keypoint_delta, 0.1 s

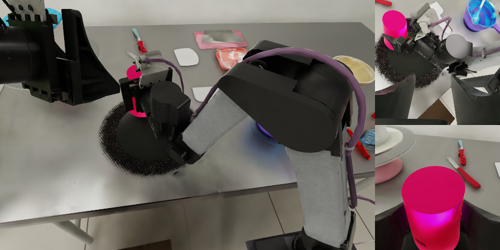R -96 402 441, -44 -4 90, 90 1 44, 72. L -114 227 251, 57 45 69, 82 -29 -50, 53. Camera 502, 6 79 61, 100 -8 0

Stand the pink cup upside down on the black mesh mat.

R500511500516501508484501492 L499481526508495499478509507
